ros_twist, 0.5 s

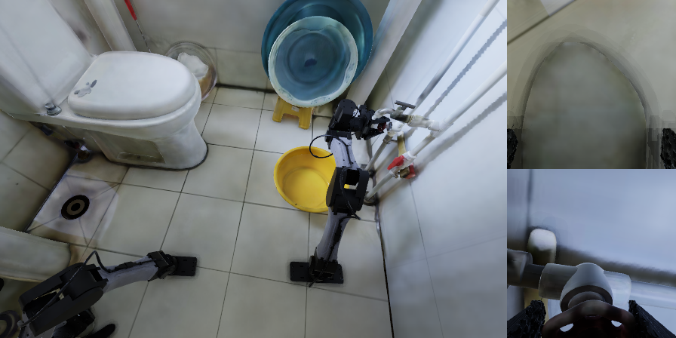R 488 -513 315, 0 -100 0, 18 0 98, 55. L -183 577 20, 44 40 -81, 69 -72 2, 94. Camera -123 -41 972, 52 2 -86, 4 -100 1

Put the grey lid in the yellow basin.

right_twist: {linear: {x: -0.003, y: -0.001, z: 0.003}, angular: {x: 0.00, y: -0.01, z: -0.01}}
right_gripper: {position: 0.037}
left_twist: {linear: {x: 0.002, y: 0.001, z: -0.004}, angular: {x: 0.00, y: 0.00, z: 0.00}}
left_gripper: {position: 0.089}
